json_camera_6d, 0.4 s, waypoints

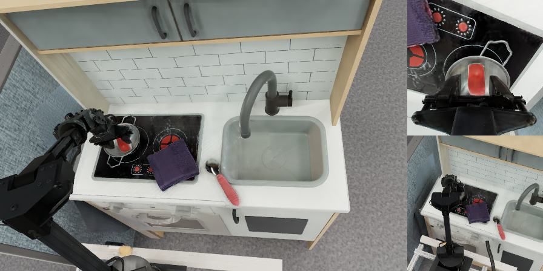R -208 15 780, 20 30 93, -94 32 10, 42. Camera 764, -19 -46 -87
{"arm": {"position": [-0.208, 0.015, 0.780], "rotation": [0.265, 0.900, -0.345, -0.942, 0.318, 0.104], "gripper": 0.042}}

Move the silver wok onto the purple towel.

{"arm": {"position": [-0.239, 0.023, 0.763], "rotation": [0.255, 0.870, -0.423, -0.895, 0.378, 0.237], "gripper": 0.026}}
